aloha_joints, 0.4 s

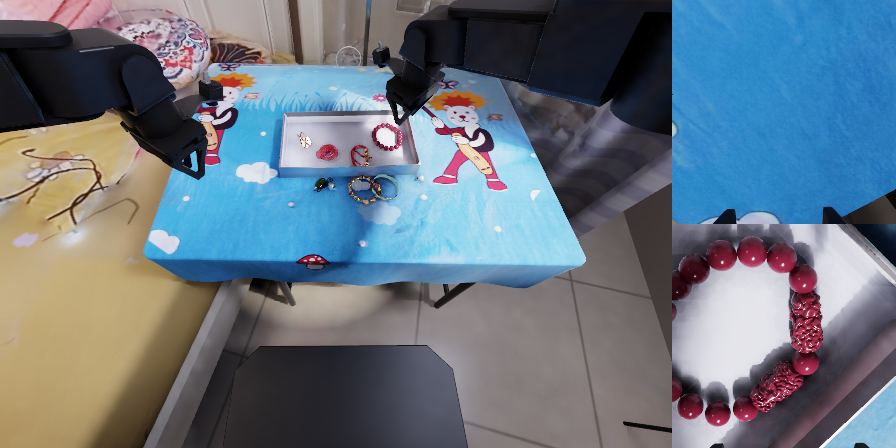R joints -80 17 101 -50 -85 7 68, 718 -130 73, 10 0 -99, 68 -73 7, 40. L joints 87 -54 -104 106 88 18 -73, 523 262 123, 1 0 -100, -57 -82 0, 29. Torso joints 160. Base. Camera 217 26 469, 50 -1 -87, -1 -100 0
[1.513, -0.939, -1.819, 1.841, 1.543, 0.306, -1.278, 0.29, -1.402, 0.294, 1.767, -0.875, -1.490, 0.124, 1.196, 0.40, 0.160, 0.000, 0.000, 0.000]

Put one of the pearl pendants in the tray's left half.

[1.513, -0.939, -1.819, 1.841, 1.543, 0.306, -1.278, 0.30, -1.420, 0.438, 1.764, -1.195, -1.516, -0.100, 1.250, 0.41, 0.160, 0.000, 0.000, 0.000]
